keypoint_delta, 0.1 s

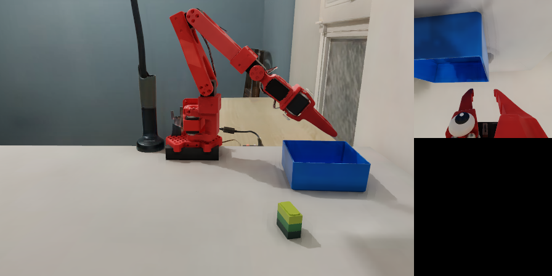R 205 145 520, 78 60 -16, 20 0 98, 27. Camera 215, 0 30 96, 100 1 0

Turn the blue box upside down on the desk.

R500501502501500505499500496
